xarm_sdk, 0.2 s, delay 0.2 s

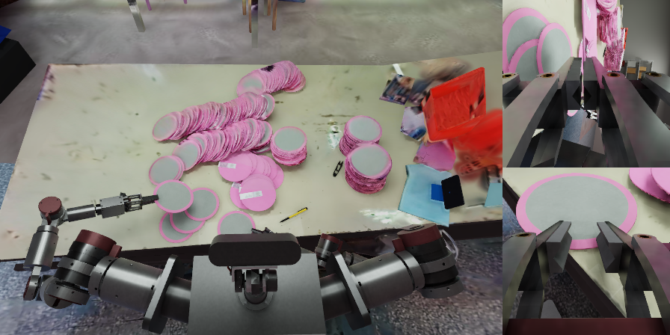R 268 11 19, 49 69 -54, 81 -58 -1, 25. L 386 409 144, 36 -87 -34, 13 -32 94, 2. Camera -160 1 1267, 52 1 -85, -2 -100 -2
right.set_servo_cartesian([267.7, 11.4, 18.6, -179.4, -57.6, 53.9])
right.set_gripper_position(262)
left.set_servo_cartesian([386.0, 409.2, 143.9, 110.1, -0.2, 22.3])
left.set_gripper_position(21)

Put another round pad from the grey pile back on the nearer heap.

right.set_servo_cartesian([264.7, 6.8, 17.9, -179.7, -56.9, 53.9])
right.set_gripper_position(271)
left.set_servo_cartesian([385.9, 409.0, 143.9, 110.0, -0.3, 22.2])
left.set_gripper_position(0)
